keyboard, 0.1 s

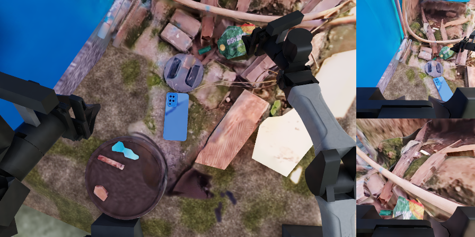R 178 739 270, -46 41 79, 89 19 42, 53. L -242 437 23, 23 69 69, 95 -1 -31, 52. Camera 760, -9 100 -1, 100 9 0

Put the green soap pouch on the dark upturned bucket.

R> r1 w1 i1
